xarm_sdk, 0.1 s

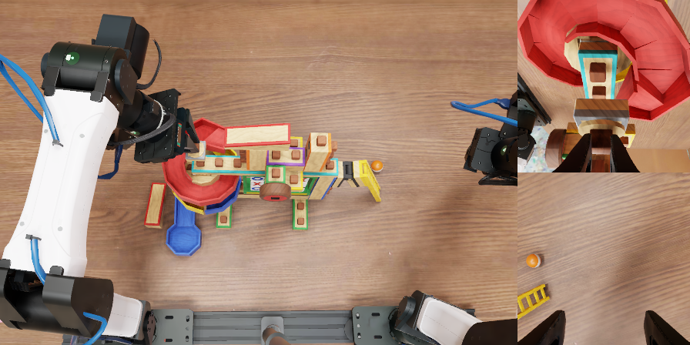R 270 -355 220, 28 -9 -95, -32 -95 0, 49. L 280 135 265, -1 -47 -88, 100 -3 0, 12. Camera 26 42 910, 31 -2 -95, -1 -100 2
right.set_servo_cartesian([270.2, -355.0, 220.3, -180.0, -17.3, -18.6])
right.set_gripper_position(451)
left.set_servo_cartesian([280.2, 134.6, 265.4, -179.9, 28.1, 88.5])
left.set_gripper_position(111)

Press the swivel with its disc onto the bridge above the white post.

right.set_servo_cartesian([270.1, -354.9, 220.4, -180.0, -17.3, -18.6])
right.set_gripper_position(448)
left.set_servo_cartesian([277.1, 136.4, 255.6, -179.5, 27.1, 89.3])
left.set_gripper_position(0)
